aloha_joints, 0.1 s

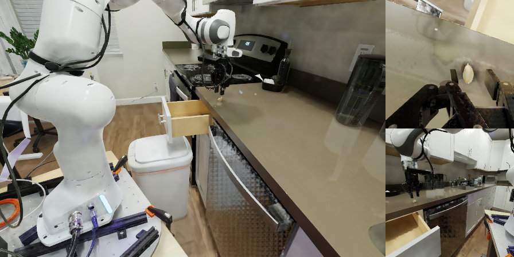R joints 28 28 -20 -94 11 119 12, 656 131 54, -3 0 -100, 12 99 0, 40. Camera -23 -494 352, 55 68 -49, 78 -63 0
[0.494, 0.480, -0.354, -1.639, 0.190, 2.070, 0.216, 0.45]

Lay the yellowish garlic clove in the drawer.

[0.484, 0.536, -0.343, -1.643, 0.207, 2.153, 0.200, 0.45]
